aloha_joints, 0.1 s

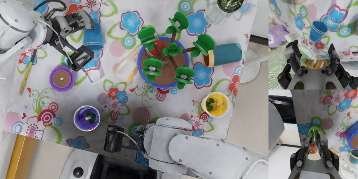R joints -36 -64 6 -115 -38 -8 87, 204 1 88, -8 15 -99, 99 9 -7, 13. L joints 47 -32 -37 -94 134 -47 22, 453 261 111, 32 -36 -87, -65 58 -48, 93. Camera 281 65 849, 6 0 -100, 24 -97 2
[0.821, -0.567, -0.648, -1.633, 2.336, -0.815, 0.391, 0.77, -0.629, -1.119, 0.098, -2.004, -0.671, -0.137, 1.517, 0.10]

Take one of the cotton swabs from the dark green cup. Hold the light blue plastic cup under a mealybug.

[0.740, -0.574, -0.549, -1.618, 2.410, -0.795, 0.441, 0.76, -0.588, -1.156, 0.054, -1.982, -0.664, -0.124, 1.525, 0.10]
